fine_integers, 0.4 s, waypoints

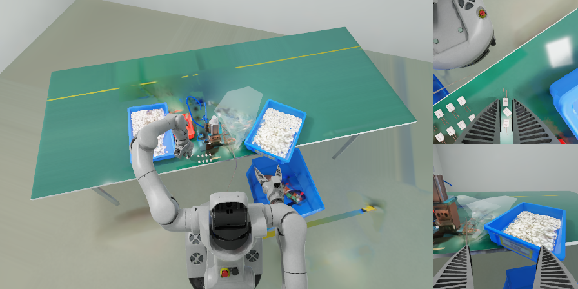R 332 -256 172, 92 1 -38, 2 -100 2, 119. L 508 214 28, 0 0 -100, 40 92 0, 20. Camera -187 48 1417, 48 -2 -87, -5 -100 -1
33239,-25583,17233,26067,418,17454,11921,50754,21408,2849,6449,30731,-3,1951

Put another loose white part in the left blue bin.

33239,-25583,17233,26067,418,17454,11908,50590,21269,1454,6451,30742,-25,2058
